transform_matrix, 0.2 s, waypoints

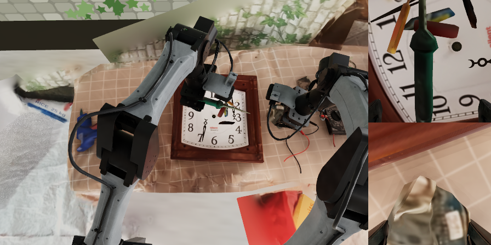R 437 -252 42, 13 28 -95, 96 -27 5, 67. L 455 -3 85, 4 -25 -97, -97 22 -9, 86. Camera 101 16 702, 39 4 -92, 10 -99 0
right matrix: 0.242 0.962 0.126 0.437 0.923 -0.269 0.276 -0.252 0.299 0.049 -0.953 0.042; gripper: 0.067
left matrix: -0.237 -0.971 0.036 0.455 -0.944 0.221 -0.245 -0.003 0.230 -0.092 -0.969 0.085; gripper: 0.086

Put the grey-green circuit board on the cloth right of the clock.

right matrix: 0.258 0.961 0.095 0.435 0.903 -0.275 0.331 -0.246 0.344 0.001 -0.939 0.019; gripper: 0.026
left matrix: -0.236 -0.971 0.029 0.456 -0.940 0.221 -0.261 -0.017 0.247 -0.089 -0.965 0.084; gripper: 0.087
